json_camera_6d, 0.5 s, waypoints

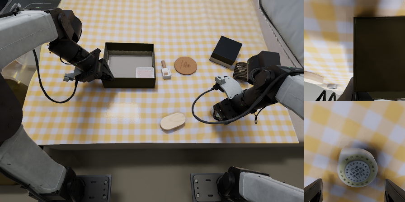R 246 37 536, -11 30 95, 89 -40 23, 69. L -145 -80 547, 53 38 76, -4 -88 47, 2. Camera 551, 0 -41 -91
{"right": {"position": [0.246, 0.037, 0.536], "rotation": [-0.446, -0.865, 0.229, 0.889, -0.398, 0.228], "gripper": 0.069}, "left": {"position": [-0.145, -0.080, 0.547], "rotation": [-0.847, 0.275, 0.455, -0.037, -0.884, 0.466], "gripper": 0.002}}

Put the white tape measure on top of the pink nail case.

{"right": {"position": [0.244, 0.043, 0.571], "rotation": [-0.452, -0.871, 0.193, 0.884, -0.408, 0.227], "gripper": 0.070}, "left": {"position": [-0.145, -0.080, 0.547], "rotation": [-0.847, 0.275, 0.455, -0.037, -0.884, 0.466], "gripper": 0.000}}
